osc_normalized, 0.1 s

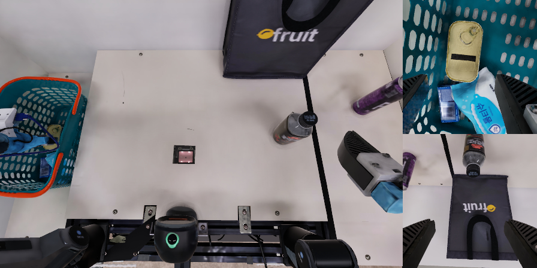R 201 -288 483, 76 -3 -65, 1 100 -3, 96. L 285 543 120, 27 15 -95, 12 -99 -12, 77. Camera 141 -25 731, 28 1 -96, 1 -100 -1

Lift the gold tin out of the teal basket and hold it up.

[0.000, 0.000, 0.000, 0.000, 0.000, 0.000, -1.00, 0.004, 0.000, -0.018, 0.000, 0.000, 0.000, -0.59]
